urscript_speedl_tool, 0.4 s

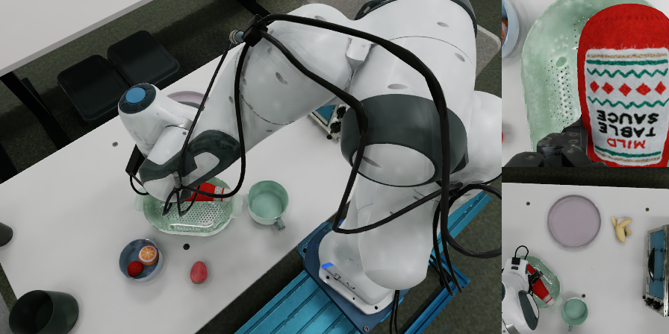R -181 849 362, 2 100 1, 17 -2 99, 61. Camera 1008, 0 89 45, 100 0 0

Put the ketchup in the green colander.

speedl(in_tool([0.010, -0.014, 0.116, 0.00, -0.01, -0.09]), a=5)
rq_move(189)
